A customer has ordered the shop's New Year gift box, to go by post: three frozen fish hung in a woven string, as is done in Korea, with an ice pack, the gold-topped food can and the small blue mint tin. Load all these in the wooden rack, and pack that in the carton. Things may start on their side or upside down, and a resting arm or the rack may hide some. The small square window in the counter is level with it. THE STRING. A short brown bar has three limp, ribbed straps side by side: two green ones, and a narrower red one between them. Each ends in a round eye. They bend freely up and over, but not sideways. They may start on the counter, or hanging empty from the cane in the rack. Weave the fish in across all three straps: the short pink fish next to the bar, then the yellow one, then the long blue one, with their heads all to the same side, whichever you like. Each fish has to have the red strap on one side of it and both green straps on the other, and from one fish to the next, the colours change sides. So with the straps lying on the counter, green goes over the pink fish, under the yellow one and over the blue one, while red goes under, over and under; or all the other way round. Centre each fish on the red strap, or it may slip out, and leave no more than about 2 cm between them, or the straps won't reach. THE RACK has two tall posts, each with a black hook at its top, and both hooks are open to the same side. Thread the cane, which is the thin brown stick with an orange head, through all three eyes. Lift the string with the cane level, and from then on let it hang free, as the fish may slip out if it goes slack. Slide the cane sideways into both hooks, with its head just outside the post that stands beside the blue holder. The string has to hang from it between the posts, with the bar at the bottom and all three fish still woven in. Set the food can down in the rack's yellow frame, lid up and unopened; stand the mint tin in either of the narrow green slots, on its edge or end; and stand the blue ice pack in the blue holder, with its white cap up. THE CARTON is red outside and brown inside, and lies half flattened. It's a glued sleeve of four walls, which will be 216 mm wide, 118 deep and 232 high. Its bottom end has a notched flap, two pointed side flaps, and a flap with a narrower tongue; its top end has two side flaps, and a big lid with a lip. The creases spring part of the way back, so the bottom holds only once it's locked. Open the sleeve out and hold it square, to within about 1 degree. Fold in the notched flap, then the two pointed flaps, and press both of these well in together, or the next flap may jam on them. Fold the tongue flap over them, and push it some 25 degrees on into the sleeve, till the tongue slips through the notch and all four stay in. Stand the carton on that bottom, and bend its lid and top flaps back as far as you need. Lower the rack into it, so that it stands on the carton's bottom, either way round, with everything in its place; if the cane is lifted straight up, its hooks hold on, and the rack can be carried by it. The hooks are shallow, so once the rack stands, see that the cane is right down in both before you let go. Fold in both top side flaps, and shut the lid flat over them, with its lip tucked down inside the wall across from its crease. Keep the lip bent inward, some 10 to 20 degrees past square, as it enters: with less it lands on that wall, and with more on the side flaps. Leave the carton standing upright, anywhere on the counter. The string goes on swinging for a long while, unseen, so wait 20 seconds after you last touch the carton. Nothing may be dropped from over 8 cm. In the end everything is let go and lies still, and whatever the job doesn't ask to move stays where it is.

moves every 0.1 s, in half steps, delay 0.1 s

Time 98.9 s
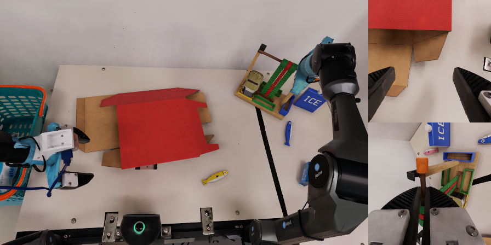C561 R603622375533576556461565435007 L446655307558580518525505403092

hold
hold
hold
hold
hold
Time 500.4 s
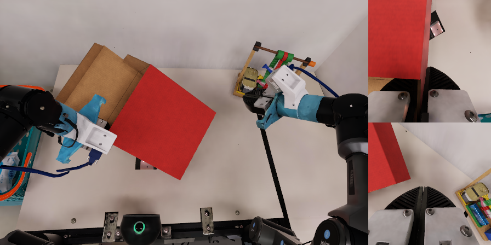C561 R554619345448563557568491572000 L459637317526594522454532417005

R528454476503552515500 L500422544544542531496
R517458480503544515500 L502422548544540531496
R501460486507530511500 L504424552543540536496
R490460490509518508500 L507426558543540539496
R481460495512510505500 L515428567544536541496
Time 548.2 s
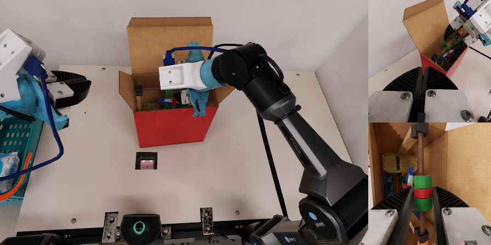C561 R503614346460582542485450585028 L458591325558551564574500432000

R496518486490496500490
R496516486490498500490
R496518486490498500490
R496518486489498501490
R497518487490498500490
R496516486490498500490
R496516486490498500490
R497516487490498500490
R497516487490498500490
R497518487487498500490
R497520485486498499490
R496524486483496499490
R496524486483496499490
R495524488483496499490
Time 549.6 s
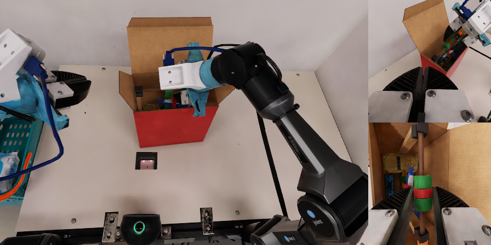C561 R503616346461583540485451586028 L458591325558551564574500432000

R493522489483496499490
R495520491484496500490
R495518491486498501490
R496516489487498500490
R497514487489496501490
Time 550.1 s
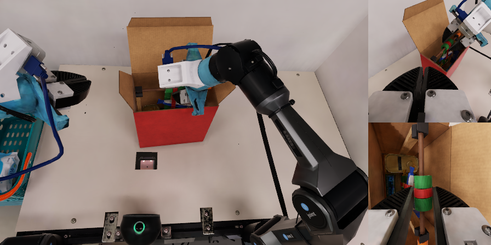C561 R503617347461584537485454588028 L458591325558551564574500432000

R496514486489496501490
R497514485489496501490
R497514485489496501490
R497514485489496501490
R497514485490496500490
R497514485490498500490
R497514485489498501490
R497514485489498501490
R497514485489498501490
R497514485489498501490
R497514485489498501490
R497516485487498500490
R496516483487496500490
R496518486487498500490
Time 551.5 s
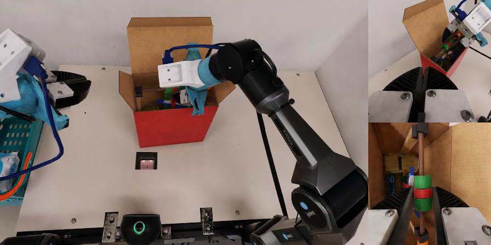C561 R503618347461585536485455588028 L458591325558551564574500432000

R496518489490498500490
R496516489490498500490
R497516487490498500490
R499516489490498500490
R499514489490498500490
R499514489490498500490
R497514487490498500490
R497514487490498500490
R497512487490498500490
R499512489490498500490
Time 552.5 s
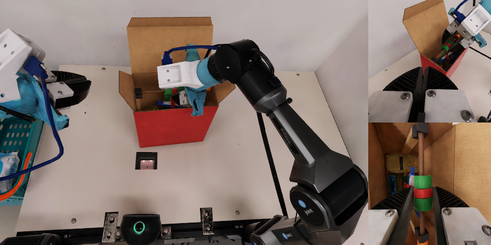C561 R502619347461585535485457589028 L458591325558551564574500432000

R497512487492498501490
R497510487492498501490
R497510487492498501490
R499510489492498501490
R499510489492498501490
R499510489492498501490
R497510487492498501490
R497510487492498501490
R499510489493498499490
R500510490493498499490
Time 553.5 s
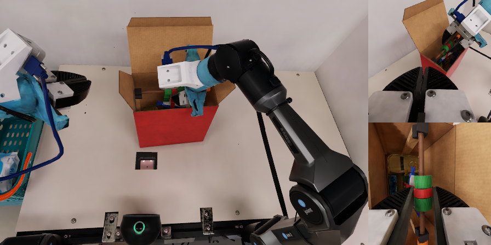C561 R502619347461585534485457589028 L458591325558551564574500432000

R500510490493498499490
R499510492494498498490
R499512492494498498490
R499512492493498499490
R498514493493498499490
R498516493491498498490
R498516496491498498490
R498516496491496498490
R499516494491498498490
R499516494491498498490
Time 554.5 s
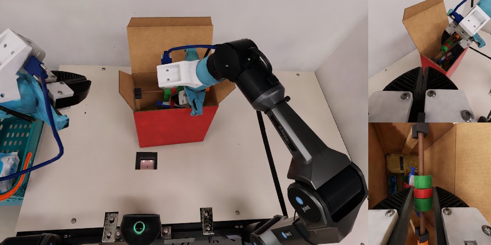C561 R502620347461586533485458590028 L458591325558551564574500432000

R501516493491498498490
R501516493491498498490
R499516492491498498490
R499516492491498498490
R499516492491498498490
R499516492491498498490
R500516490491498498490
R501516493494498498490
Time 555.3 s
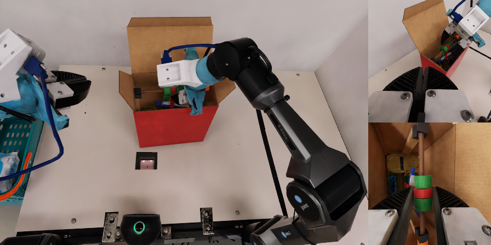C561 R502620348461586533485459590028 L458591325558551564574500432000

R502514494
R502514494
R502514494
R502514494
R502514494
R502514494
R501514496
R501514496
R501512496
R501512496
R501512496
R501512496
R501512496
R501512496
R501512496
R501512496
R501510496
R501510496
R501508496
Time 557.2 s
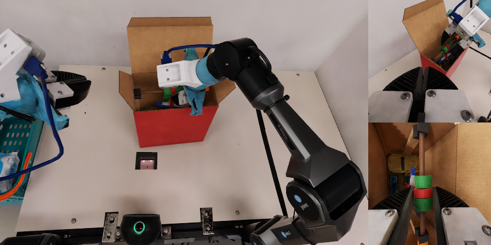C561 R502620347460586532484459590028 L458591325558551564574500432000

R501508496
R501508496
R503508497
R503506497
R501506498
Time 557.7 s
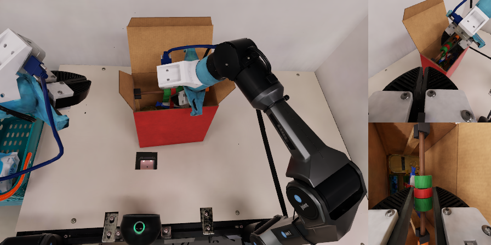C561 R502621347461586532484460590028 L458591325558551564574500432000

R501504498
R501506498
R501504498
R501504498
R501504498
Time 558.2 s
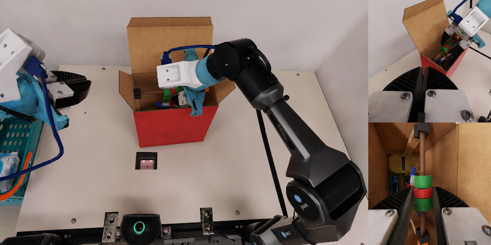C561 R502621347461586531484460590028 L458591325558551564574500432000

R501504498
R501504498
R501504498
R501504498
R501504498
R500504500
R500506500
R500506503
R500508503
R500508503498500499490
R500506503
R500504503
hold
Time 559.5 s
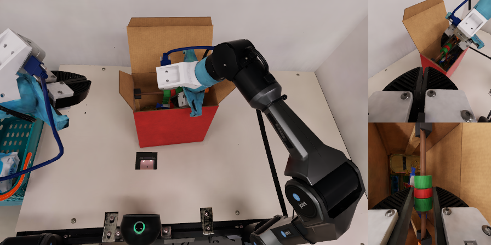C561 R502622347461587530484461591028 L458591325558551564574500432000

hold
hold
hold
hold
hold
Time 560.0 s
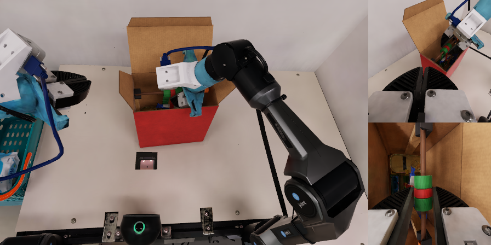C561 R502623347461587530484462591028 L458591325558551564574500432000

hold
hold
R502498501500500500514
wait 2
R501504496498500499491
R501506493498498499489
R501506496498498499493
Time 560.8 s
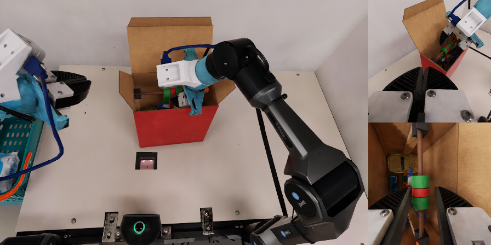C561 R502622348461587531485461591034 L458591325558551564574500432000

R501504498
R501504498
R501504498
R501504498
R501504498
hold
R500504500
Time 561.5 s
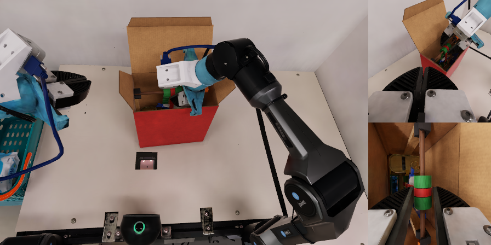C561 R502622347461587530484461591030 L458591325558551564574500432000

R499502502
hold
hold
R503494500502500501500
R507486498
R512476495505502504500
